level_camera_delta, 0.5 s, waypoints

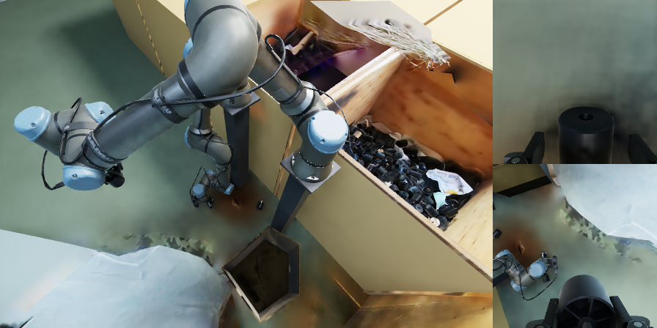R -464 712 347, 8 100 -1, -90 7 -44, 47. L -284 1642 601, 5 99 11, -49 -7 87, 76. Camera 1674, 0 87 49, 100 0 0

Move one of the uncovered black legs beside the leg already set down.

R500500500500500500460 L501503502500500500460
